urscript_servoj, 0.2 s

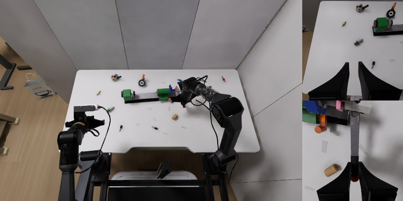R joints 24 113 -73 -4 53 10, 339 -166 78, 2 -1 -100, 27 -96 2, 13. L joints 6 31 -35 -2 57 3, 168 317 258, 64 3 -77, 5 -100 0, 16. Camera -126 32 1012, 46 0 -89, 0 -100 0
servoj([0.4108, 1.9657, -1.2696, -0.0699, 0.9268, 0.1816]) # right
rq_move(223) # right
servoj([0.1015, 0.5422, -0.6027, -0.0434, 0.9999, 0.0530]) # left
rq_move(215) # left

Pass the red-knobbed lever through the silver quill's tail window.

servoj([0.4018, 1.9947, -1.3197, -0.0630, 0.9628, 0.1636]) # right
rq_move(255) # right
rq_move(213) # left
